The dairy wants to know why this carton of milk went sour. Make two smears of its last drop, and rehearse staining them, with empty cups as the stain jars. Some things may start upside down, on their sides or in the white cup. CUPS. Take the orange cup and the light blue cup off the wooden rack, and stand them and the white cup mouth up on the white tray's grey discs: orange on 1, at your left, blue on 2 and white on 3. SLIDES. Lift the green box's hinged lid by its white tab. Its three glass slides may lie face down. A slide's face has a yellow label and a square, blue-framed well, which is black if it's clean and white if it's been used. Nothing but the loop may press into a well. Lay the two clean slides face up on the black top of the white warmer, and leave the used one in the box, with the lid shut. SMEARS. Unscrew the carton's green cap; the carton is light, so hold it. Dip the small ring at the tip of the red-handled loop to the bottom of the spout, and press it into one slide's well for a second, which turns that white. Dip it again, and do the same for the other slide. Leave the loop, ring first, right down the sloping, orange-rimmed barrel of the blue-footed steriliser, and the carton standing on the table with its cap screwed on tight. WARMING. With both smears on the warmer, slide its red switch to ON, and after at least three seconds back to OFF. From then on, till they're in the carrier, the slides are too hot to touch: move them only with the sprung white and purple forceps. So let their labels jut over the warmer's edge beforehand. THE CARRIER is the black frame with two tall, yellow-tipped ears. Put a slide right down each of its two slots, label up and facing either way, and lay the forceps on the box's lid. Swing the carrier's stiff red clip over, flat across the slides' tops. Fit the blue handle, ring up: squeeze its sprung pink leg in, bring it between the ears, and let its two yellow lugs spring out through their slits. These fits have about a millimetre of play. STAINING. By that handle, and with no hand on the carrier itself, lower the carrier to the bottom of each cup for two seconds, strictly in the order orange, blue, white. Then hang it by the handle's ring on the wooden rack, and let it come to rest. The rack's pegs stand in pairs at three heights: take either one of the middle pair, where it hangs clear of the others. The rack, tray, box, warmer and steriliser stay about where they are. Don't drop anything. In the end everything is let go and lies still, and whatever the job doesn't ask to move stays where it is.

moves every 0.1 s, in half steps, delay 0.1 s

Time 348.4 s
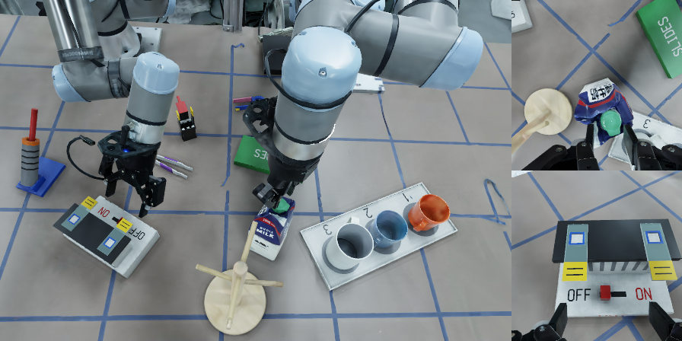C559 R442675325471582450414500551082 L522638317500600499571500570035

R491524486502500501460
R493522486502500501475
R493522486502500501487
R494518489500500500486
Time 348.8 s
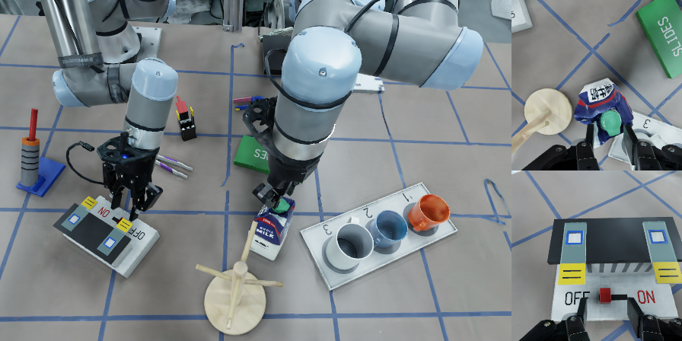C559 R441677324471582451414500551040 L522638317500600499571500570035

R494516489500498500494
R495514490
R495514490
R495514491
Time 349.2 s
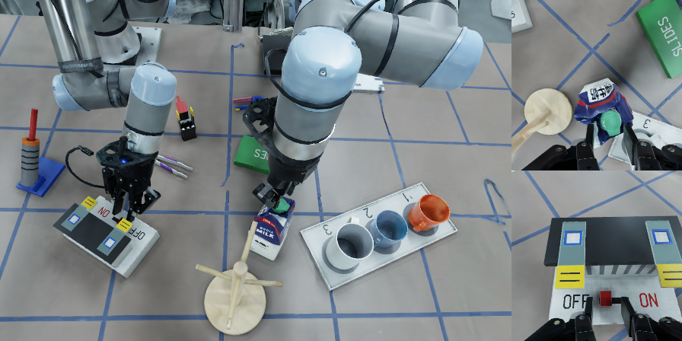C559 R440679323471582451414500551035 L522638317500600499571500570035

R495512491
R497512492
R497512492
R497510492
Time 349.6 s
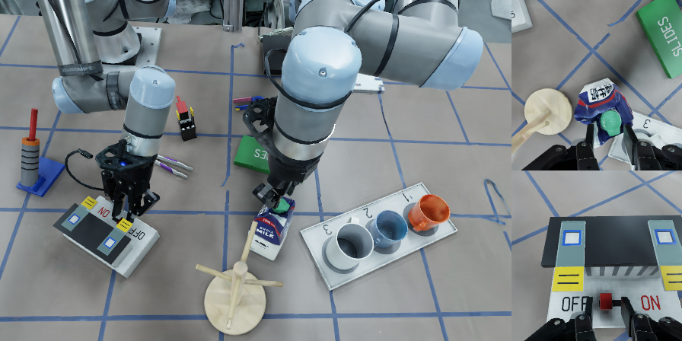C559 R440680322471582450414500551034 L522638317500600499571500570035

R497510492
R498510495
R498508495
R498508495
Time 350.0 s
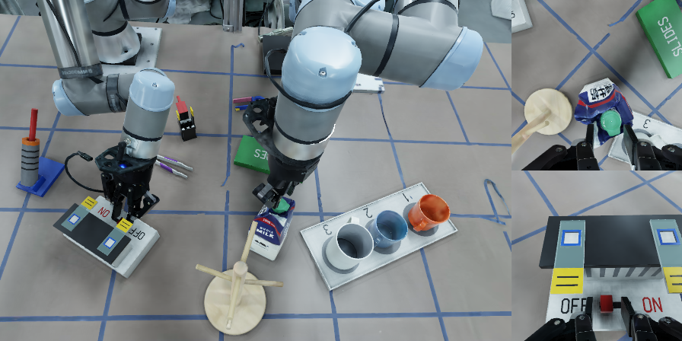C559 R439681322471582450414500551034 L522638317500600499571500570035

R498508495
R496508494
R497510492
R497510492
